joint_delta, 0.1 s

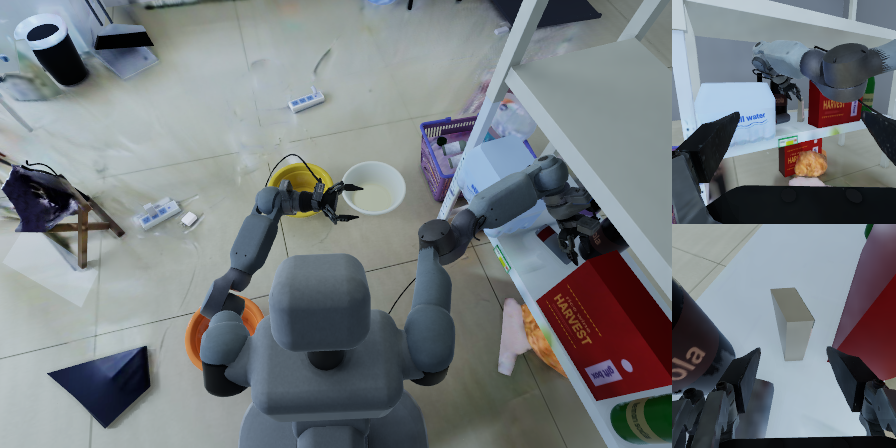R joints 11 74 97 55 -15 -18 87, 312 -764 514, -55 -47 -69, -64 76 0, 61. L joints 23 -75 0 -70 -41 7 79, 482 -111 591, -20 -96 21, -98 20 0, 101. Camera -187 -20 1618, 50 -1 -86, -4 -100 -1

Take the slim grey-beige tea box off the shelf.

R528500540489461514489499
